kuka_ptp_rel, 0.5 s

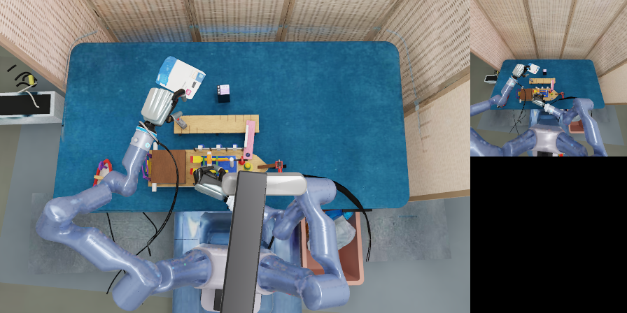R joints 85 -99 -10 -110 -61 85 -120, 331 104 239, 86 6 -50, -7 100 0, 11, tips -31 88 127, -29 123 128, -28 83 92, -42 84 79, -72 98 93. L joints -49 -59 -20 -104 58 55 8, 501 197 331, 19 -65 -74, 87 -23 43, 31, tips 17 79 124, 15 134 127, 15 85 84, 29 85 71, 58 99 87. Camera 167 9 1422, 17 1 -99, 6 -100 0

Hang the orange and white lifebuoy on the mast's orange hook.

R: PTP_REL {A1 -2.82, A2 1.61, A3 -4.15, A4 -0.47, A5 -4.41, A6 1.33, A7 1.53}
R: GRIP(0.0)
L: GRIP(33.9)
